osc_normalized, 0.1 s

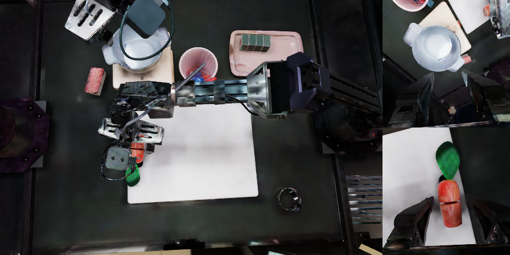R -58 129 27, -41 9 -91, 20 98 1, 60. L 163 122 244, -1 0 -100, -84 54 1, 47. Camera -118 -9 699, 17 -2 -99, -5 -100 1

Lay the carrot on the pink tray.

[-0.001, -0.003, -0.004, -0.004, 0.002, -0.001, 0.20, 0.000, 0.000, 0.000, 0.000, 0.000, 0.000, -0.56]
